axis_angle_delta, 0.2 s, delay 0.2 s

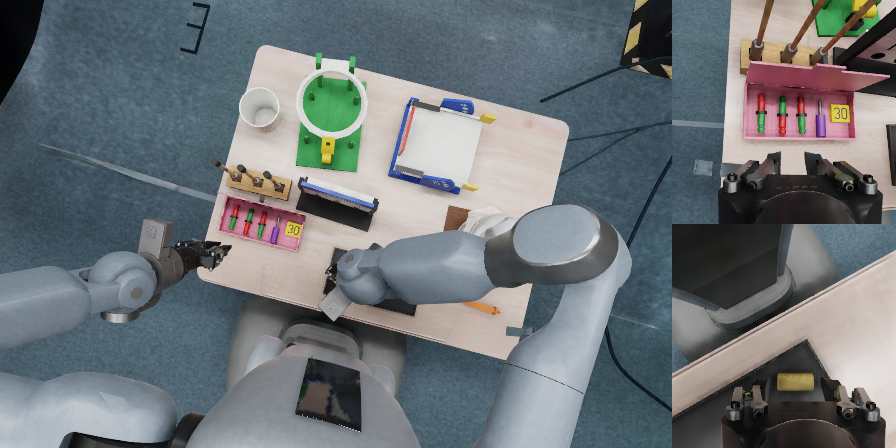R 187 0 23, -15 9 -98, 49 87 0, 55. L 209 271 127, 26 -25 -93, 0 -97 26, 26. Camera 273 36 1138, 4 1 -100, 26 -97 0

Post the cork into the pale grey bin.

right position: 0.1 0.0 -0.3; rotation: -0.86 -0.24 0.46 0.3; gripper: 0.0
left position: 0.0 0.0 0.0; gripper: 2.6
